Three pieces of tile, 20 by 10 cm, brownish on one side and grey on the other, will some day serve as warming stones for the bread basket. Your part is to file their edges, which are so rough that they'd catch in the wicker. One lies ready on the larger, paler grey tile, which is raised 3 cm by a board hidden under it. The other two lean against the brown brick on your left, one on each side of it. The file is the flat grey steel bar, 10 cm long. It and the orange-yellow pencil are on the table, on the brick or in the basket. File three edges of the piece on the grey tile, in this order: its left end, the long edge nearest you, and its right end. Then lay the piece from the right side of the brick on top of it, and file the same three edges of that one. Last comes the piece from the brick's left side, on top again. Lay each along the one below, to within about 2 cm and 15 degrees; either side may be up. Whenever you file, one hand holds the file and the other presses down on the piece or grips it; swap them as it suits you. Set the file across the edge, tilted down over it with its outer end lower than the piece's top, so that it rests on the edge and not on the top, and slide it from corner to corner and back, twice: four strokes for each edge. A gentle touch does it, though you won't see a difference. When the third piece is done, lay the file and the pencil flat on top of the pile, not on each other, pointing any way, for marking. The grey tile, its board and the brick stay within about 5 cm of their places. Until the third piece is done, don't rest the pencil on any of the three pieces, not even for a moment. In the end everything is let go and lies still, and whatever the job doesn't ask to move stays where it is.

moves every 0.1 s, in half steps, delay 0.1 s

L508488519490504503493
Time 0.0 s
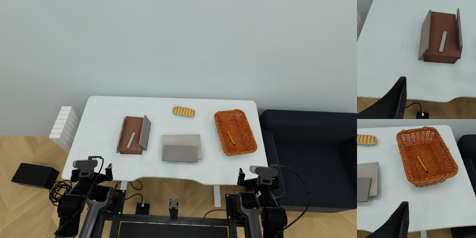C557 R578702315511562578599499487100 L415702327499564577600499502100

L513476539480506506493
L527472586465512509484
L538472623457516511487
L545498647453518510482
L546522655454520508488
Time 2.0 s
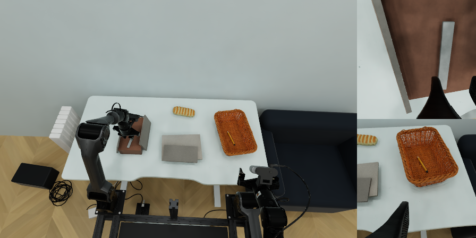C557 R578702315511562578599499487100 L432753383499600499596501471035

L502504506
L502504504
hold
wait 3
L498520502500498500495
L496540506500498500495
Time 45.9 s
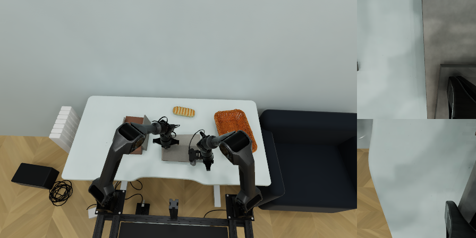C557 R547768350524597493509505599014 L484770375499600500600501492000

R528480494508574505500 L493440511501502486508
R537472491510598505500 L481418517500502474508
R539470489510612505500 L457404541511504455514
R539468487510616505500 L439404561520502442510
R535468487508616505500 L412416581536498449515
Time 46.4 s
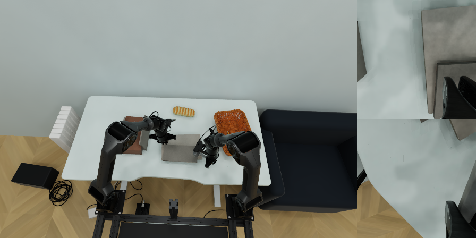C557 R552764349516598488560501580014 L481759380516599503598485490012

R533470485508616505500 L395426590549494458511
R525476488506598506500 L370448582553488480513
R521480488504582506500 L355464571552482498508
R513488493502550504500 L371476548541482509507
R508494495502526502500 L394482528529486512505
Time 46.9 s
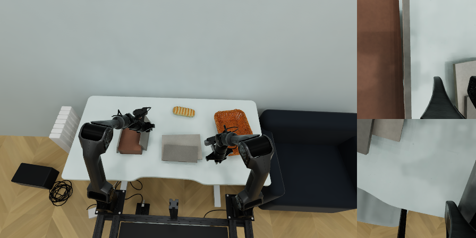C557 R556759346503599486597501524014 L457751397533588535594469490032

R506498498502510500500 L440482509517494507500
R506498498 L474482500508498501500
R506498498 L496482496
R506498498 L502482494
R504500500 L502482494
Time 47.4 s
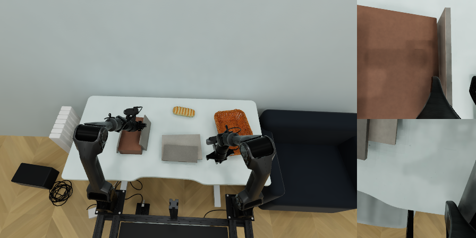C557 R556758345502599486598501518014 L447751400527586544596475491036

L502482494
L504486494
L504492494
L502498496
hold
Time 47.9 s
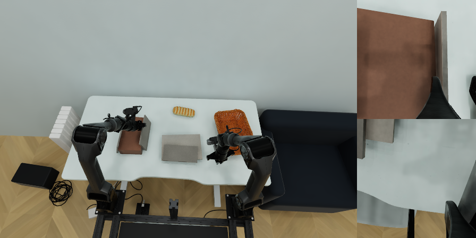C557 R556758345502599485599501517014 L447748400527585546596474491036

hold
hold
L508520501498502500500
L516538503496502500500
L518552503494504500494
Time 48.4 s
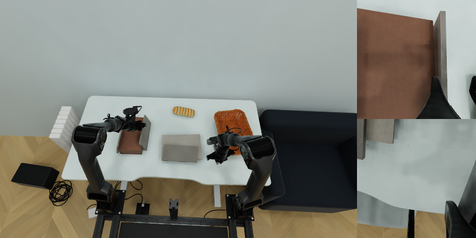C557 R556758345502599486599501517014 L447749400528585545596474491036

L518560503492504503494
L519554507492504503495
L519550507492504503500
L513532507496504504500
L509518507
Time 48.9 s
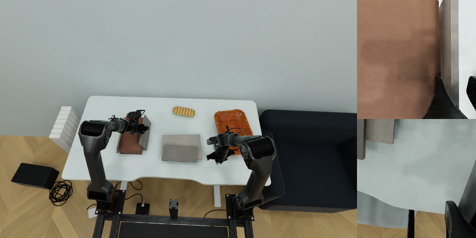C557 R556758345502599486599501517014 L450759399529588539596473491029

L505508508500500502471
L503506508500500502471
L502506506500500502486
L502506506500502502493
L502506506500502502493
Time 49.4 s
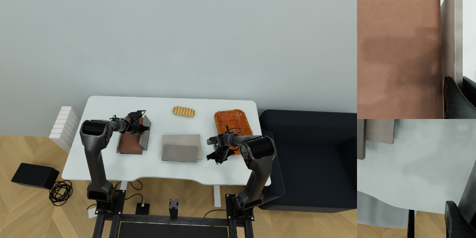C557 R556758345502599486599501517014 L450760399528588538596473491008

L504506506500502502493
L502480504506500502493
L500454500510498501493
L516416497520498500493
L532382498528496500493
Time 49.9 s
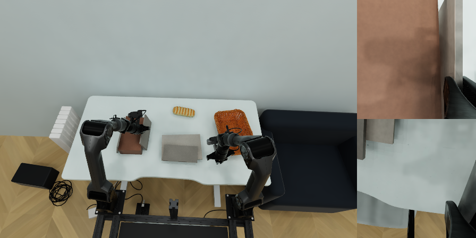C557 R556758345502599486599501517014 L451758399528587540596474490008

L563394487537520511493
L586418475540542523493
L595456459539560537493
L592476451537566543493
L582488448538568549493
